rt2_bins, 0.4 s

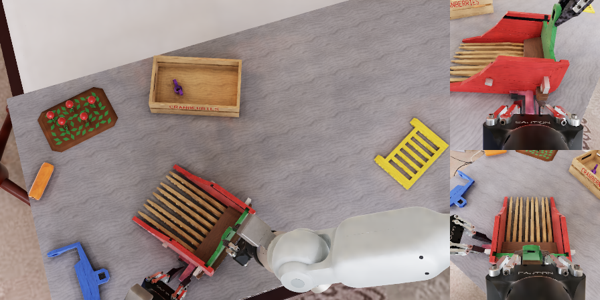R 397 -53 208, 39 32 -86, 64 -76 1, 30. L 359 55 99, 41 -58 -71, -77 -64 8, 25. Camera 164 15 1458, 32 -8 -95, -25 -97 0

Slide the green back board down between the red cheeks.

0 128 128 127 128 128 128 149 128 128 128 128 128 128 190
